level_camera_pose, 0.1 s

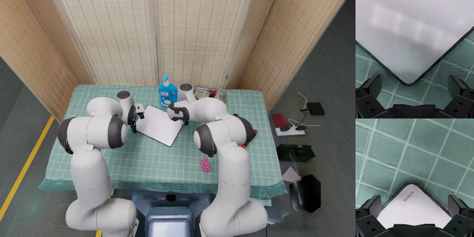R 60 1154 710, -1 100 -1, 30 -1 -95, 85. L -262 1158 654, 1 100 -1, 30 -2 -95, 85. Camera 1189, 2 85 53, 100 -2 0
R515789427499600499530499405085 L435789413501600499530498405085

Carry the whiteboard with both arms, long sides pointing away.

R515790429500600499531500405085 L434790415500600500531500405085
